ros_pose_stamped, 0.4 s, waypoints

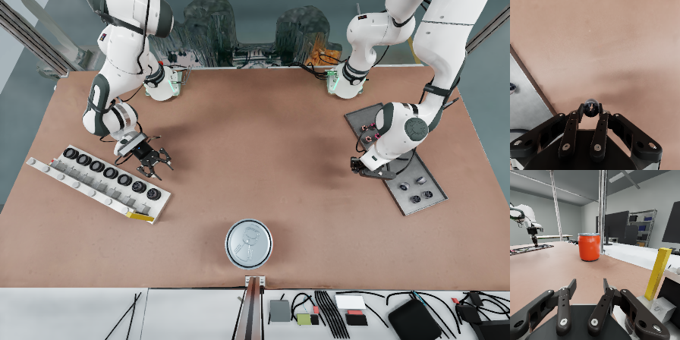R 546 -379 133, 66 72 -22, 74 -68 2, 61. L 508 481 81, 0 -2 -100, -15 -99 2, 36. Camera 818 25 943, -33 -2 -94, 0 100 -2
right_pose: {position: {x: 0.5460, y: -0.3789, z: 0.1326}, orientation: {x: -0.712, y: -0.320, z: -0.575, w: 0.244}}
right_gripper: {position: 0.0615}
left_pose: {position: {x: 0.5080, y: 0.4812, z: 0.0814}, orientation: {x: 0.997, y: -0.075, z: 0.001, w: 0.011}}
left_gripper: {position: 0.0358}

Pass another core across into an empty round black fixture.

right_pose: {position: {x: 0.5068, y: -0.2583, z: 0.1507}, orientation: {x: -0.682, y: -0.386, z: -0.540, w: 0.307}}
right_gripper: {position: 0.0609}
left_pose: {position: {x: 0.4880, y: 0.3190, z: 0.1062}, orientation: {x: 0.997, y: -0.080, z: -0.003, w: 0.000}}
left_gripper: {position: 0.0000}
